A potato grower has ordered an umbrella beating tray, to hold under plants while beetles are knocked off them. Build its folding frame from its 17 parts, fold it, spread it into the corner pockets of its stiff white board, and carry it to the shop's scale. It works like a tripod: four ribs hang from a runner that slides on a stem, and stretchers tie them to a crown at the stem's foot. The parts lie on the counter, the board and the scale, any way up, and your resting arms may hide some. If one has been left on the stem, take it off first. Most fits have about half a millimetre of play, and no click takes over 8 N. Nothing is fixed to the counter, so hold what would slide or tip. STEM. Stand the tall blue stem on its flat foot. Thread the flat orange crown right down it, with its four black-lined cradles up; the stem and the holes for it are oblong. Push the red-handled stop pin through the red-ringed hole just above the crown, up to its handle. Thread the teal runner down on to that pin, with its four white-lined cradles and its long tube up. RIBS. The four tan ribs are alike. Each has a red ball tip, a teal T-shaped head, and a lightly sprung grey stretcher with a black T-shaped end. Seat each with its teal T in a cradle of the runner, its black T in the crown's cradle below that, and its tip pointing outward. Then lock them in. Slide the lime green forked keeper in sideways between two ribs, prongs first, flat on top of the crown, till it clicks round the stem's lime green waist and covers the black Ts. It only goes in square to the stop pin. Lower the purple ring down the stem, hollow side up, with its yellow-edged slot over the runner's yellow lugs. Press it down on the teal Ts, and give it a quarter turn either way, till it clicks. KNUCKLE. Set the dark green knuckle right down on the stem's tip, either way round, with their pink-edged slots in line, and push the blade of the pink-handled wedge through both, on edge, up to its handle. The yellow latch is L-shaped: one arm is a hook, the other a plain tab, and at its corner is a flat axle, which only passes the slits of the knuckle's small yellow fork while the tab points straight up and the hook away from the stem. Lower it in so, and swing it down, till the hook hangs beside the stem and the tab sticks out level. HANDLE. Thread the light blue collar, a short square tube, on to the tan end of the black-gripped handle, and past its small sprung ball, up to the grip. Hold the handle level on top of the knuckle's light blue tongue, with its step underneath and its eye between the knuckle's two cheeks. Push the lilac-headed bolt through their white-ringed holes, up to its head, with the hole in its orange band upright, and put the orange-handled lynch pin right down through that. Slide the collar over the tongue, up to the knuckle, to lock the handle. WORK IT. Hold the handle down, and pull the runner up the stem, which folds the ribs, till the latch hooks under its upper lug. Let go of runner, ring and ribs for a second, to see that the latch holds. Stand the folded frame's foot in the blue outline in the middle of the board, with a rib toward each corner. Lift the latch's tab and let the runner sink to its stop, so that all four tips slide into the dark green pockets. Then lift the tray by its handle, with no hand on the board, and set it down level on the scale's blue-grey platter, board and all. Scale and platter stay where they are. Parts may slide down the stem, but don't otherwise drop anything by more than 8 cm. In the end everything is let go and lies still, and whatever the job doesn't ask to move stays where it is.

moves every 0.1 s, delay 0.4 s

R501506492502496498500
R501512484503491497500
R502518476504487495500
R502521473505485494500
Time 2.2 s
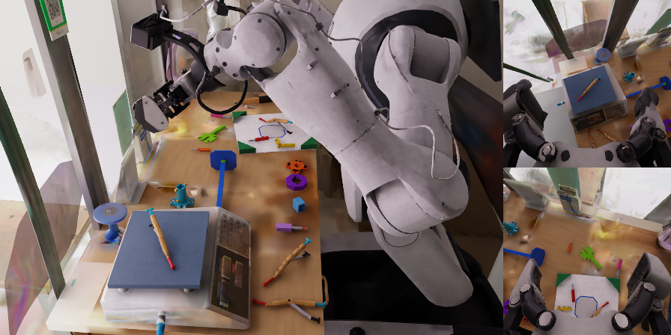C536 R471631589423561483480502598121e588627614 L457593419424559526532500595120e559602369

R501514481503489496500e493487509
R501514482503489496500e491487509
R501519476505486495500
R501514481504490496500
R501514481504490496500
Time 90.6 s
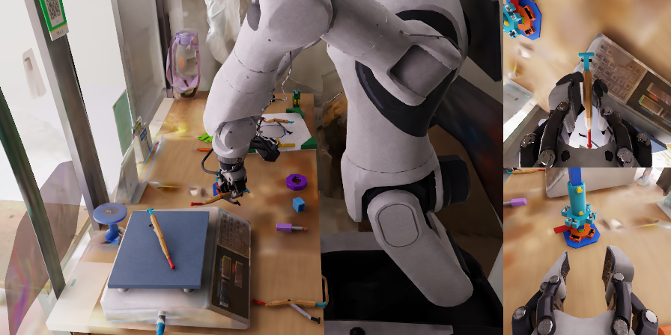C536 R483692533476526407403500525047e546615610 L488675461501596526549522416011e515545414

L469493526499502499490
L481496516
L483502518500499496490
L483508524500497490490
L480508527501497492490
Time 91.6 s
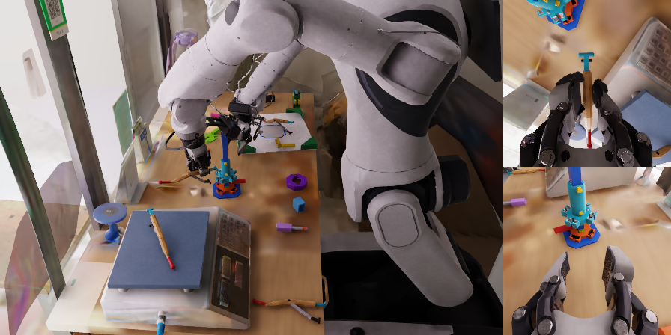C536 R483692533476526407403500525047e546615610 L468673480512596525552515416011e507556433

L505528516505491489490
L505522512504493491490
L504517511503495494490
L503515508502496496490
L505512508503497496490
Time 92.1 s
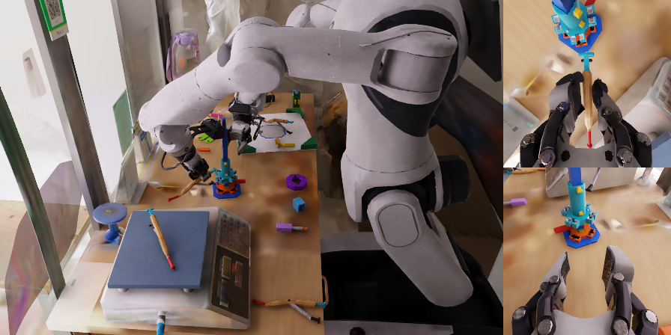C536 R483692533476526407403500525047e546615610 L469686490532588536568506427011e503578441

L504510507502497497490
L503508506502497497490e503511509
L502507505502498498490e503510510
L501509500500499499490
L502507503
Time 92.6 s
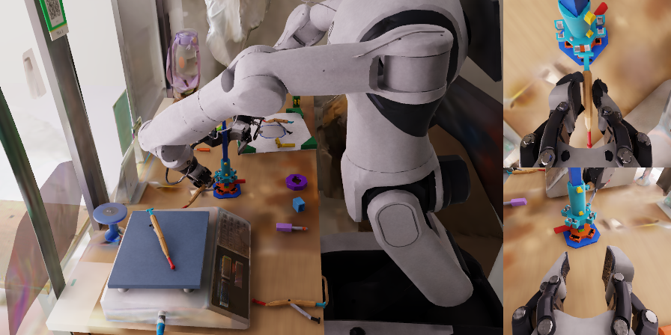C536 R483692533476526407403500525047e546615610 L471693494537582543574502433011e505591443

L503506505501499498490
L502504504
L501503501
hold
hold
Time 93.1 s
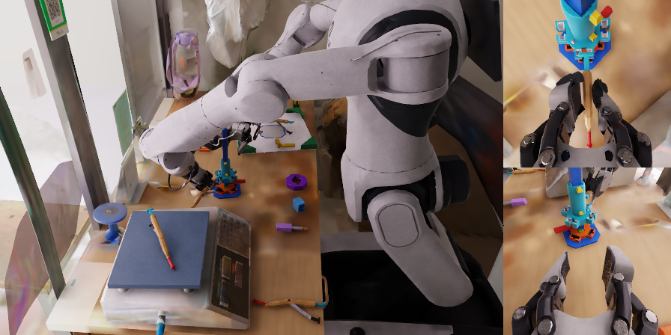C536 R483692533476526407403500525047e546615610 L472696496539579547576501436011e506596446

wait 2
L500501501499499501506
L500501502498499503500
L500501501
L500501500
L500503499
L500504500
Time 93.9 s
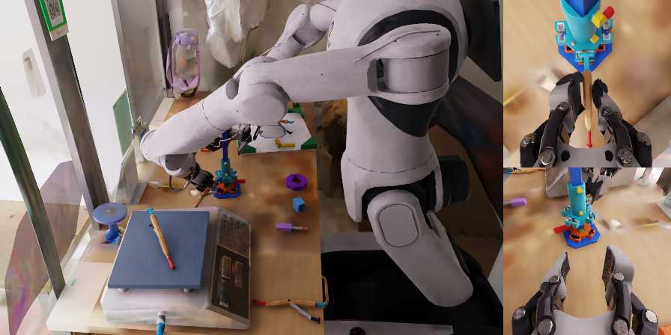C536 R483692533476526407403500525047e546615610 L472698496538580546577501436011e506597446

L499503500e502504507
L500502501
L499503499
L497501500
L498501501
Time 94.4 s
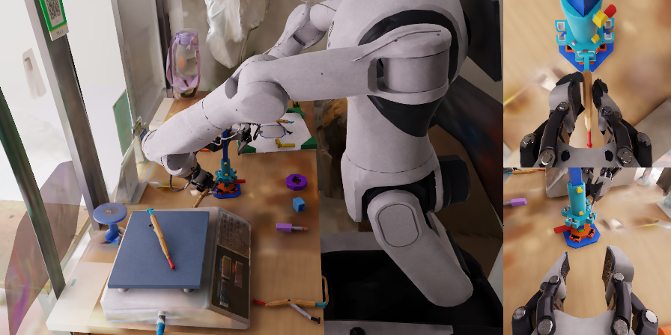C536 R483692533476526407403500525047e546615610 L472698497537580547577501437012e506596446

L499502501
L499502501
L500502500
L501502500
L502502499
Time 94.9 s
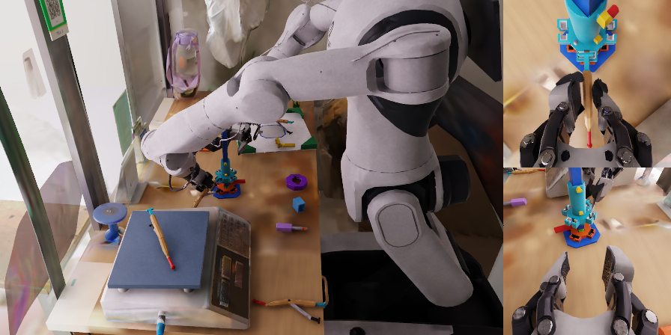C536 R483692533476526407403500525047e546615610 L471698497537581546577501436012e507598448

L502502498
L502502498
L502502498
L502501498
L502501499
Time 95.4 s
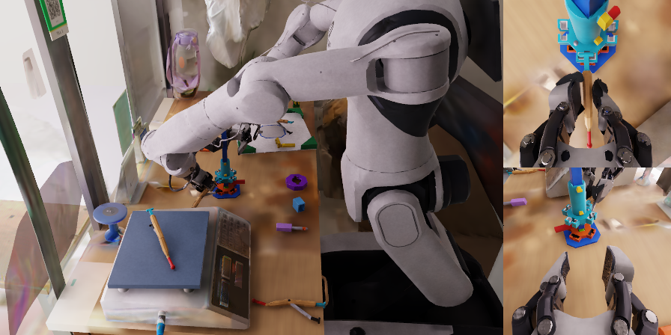C536 R483692533476526407403500525047e546615610 L472699497537581546577501436012e507598448

L501501499e501501504
L501501499e501501504
L501502498
hold
hold
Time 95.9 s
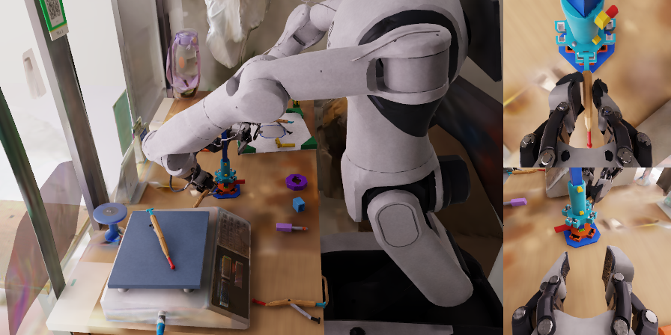C536 R483692533476526407403500525047e546615610 L472699497537580547577501437012e507597448

hold
hold
hold
hold
hold
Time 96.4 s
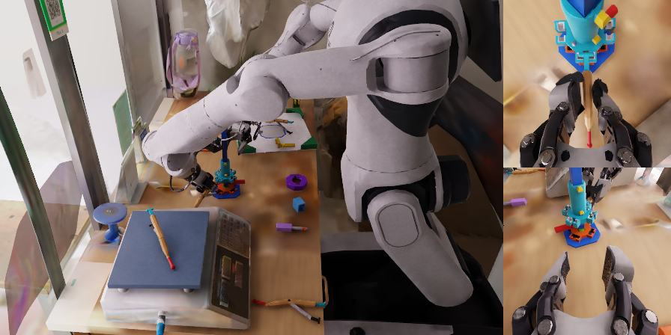C536 R483692533476526407403500525047e546615610 L472699496537581546577501437012e507597449

L500500500501500499490
L499500500502500498490
L497501500
L497501501
L497500502
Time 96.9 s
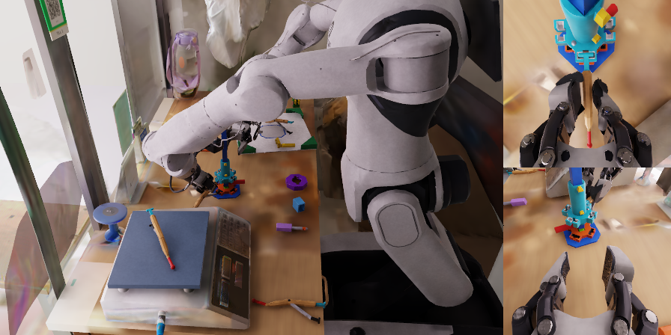C536 R483692533476526407403500525047e546615610 L472699496537581546577501437012e507597449

L497499502
L498499501
L499499501
L499500501
hold
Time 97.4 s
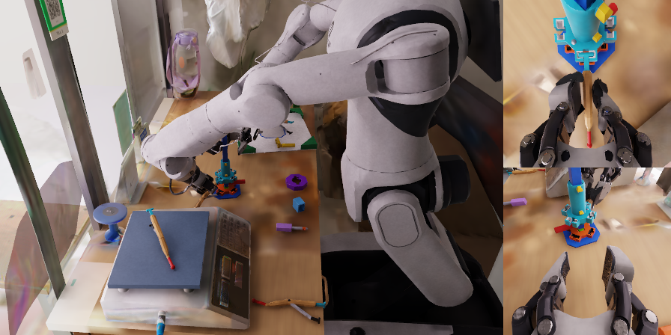C536 R483692533476526407403500525047e546615610 L472700496538579547577500437011e508601449

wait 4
L499500500501500500514
hold
L499499500500500500496
L498498500500500501490
L498498500500500501494
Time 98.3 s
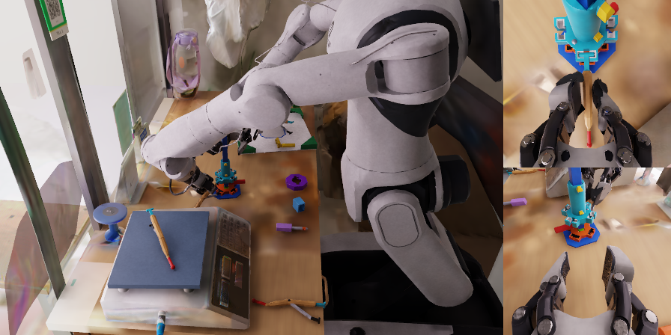C536 R483692533476526407403500525047e546615610 L472700496538579547577501437012e508602449

hold
hold
hold
L500500500500500500508
L500500500500500500508
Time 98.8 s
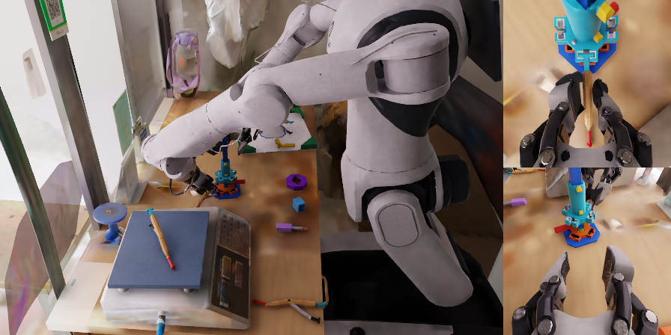C536 R483692533476526407403500525047e546615610 L472700497538579547577501436012e508602449

L500500500500500500506
hold
hold
hold
hold
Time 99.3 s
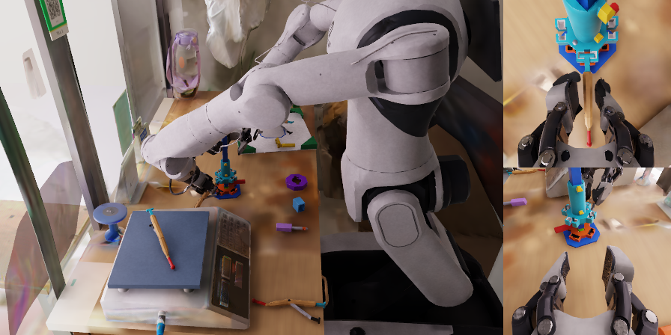C536 R483692533476526407403500525047e546615610 L472700497538579548577501436019e508601449

L497494496
L494489493
L488479487
L487473483
L490482488
L496494496
hold
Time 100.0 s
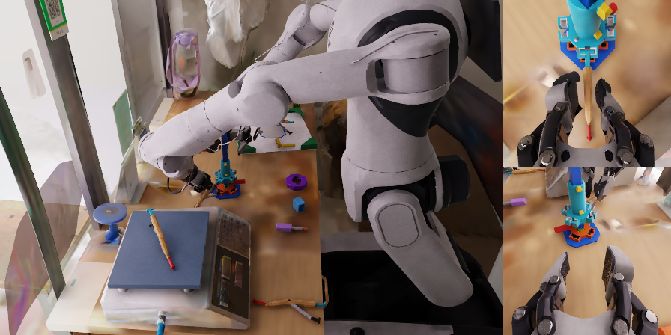C536 R483692533476526407403500525047e546615610 L471697495538579548577501436020e507599448

hold
hold
L500489496500496500505
L498478492501491500505
L492463483502486500500
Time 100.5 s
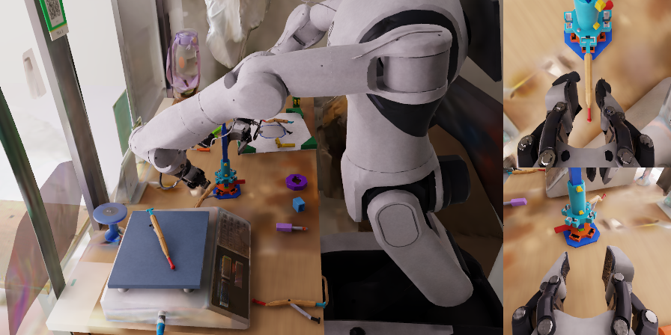C536 R483692533476526407403500525047e546615610 L467691491538579548577502437020e505592445

L491459477502483500500
L489460470502482500500
L488463466502482500500
L489472465501484500500e507469476
L490479467501486500500e507477482
L491485470501488500500
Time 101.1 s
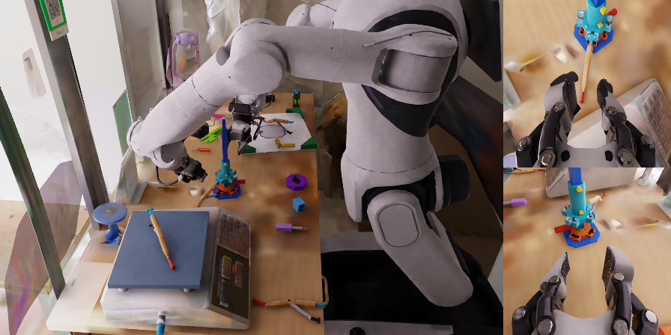C536 R483692533476526407403500525047e546615610 L464678483526578557590502455024e504574435

L490487469501488500505
L489488468501487500505
L489489469501488500500
L490491468501488500500
L489492467501487500500
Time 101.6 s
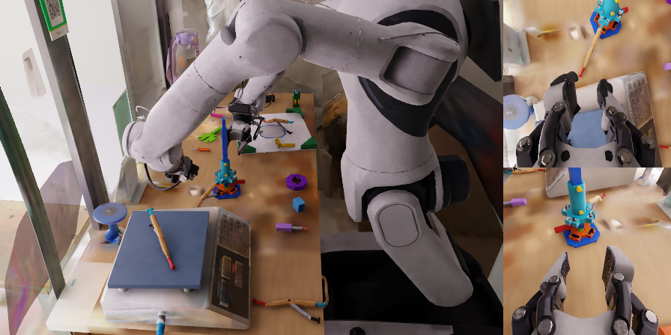C536 R483692533476526407403500525047e546615610 L459666467510576564598503481025e507560423

L490493470500488500500
L490495470501487500500
L490497469502486500500
L493499473501489500500
L494500479500490500500
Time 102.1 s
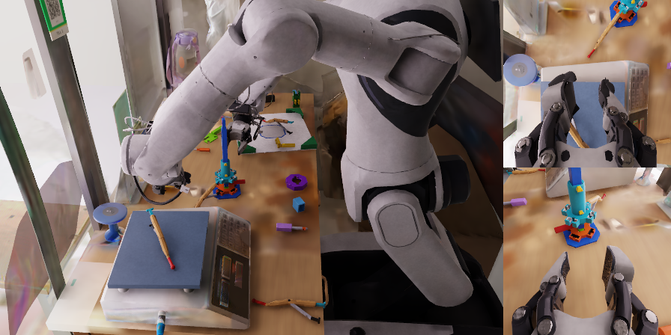C536 R483692533476526407403500525047e546615610 L453662452496575566600503503028e511556413

L493500482500489500500
L495501483501490500500
L496501486501493500500
L498501492500496500500
L498502494500495500500
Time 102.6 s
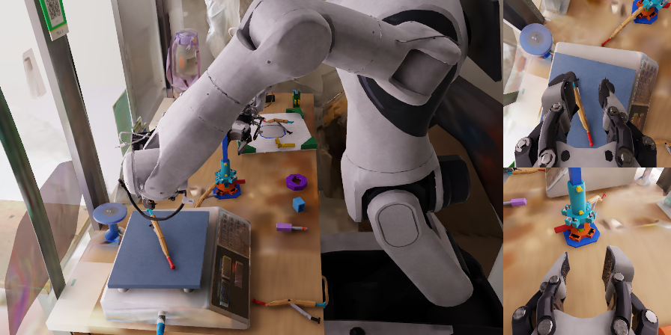C536 R483692533476526407403500525047e546615610 L449661439481574565597503525028e514555407

L498502493500494500500
L499503492500494500500
L498502493501495500500
L499503494501495500500
L498503493500494500500
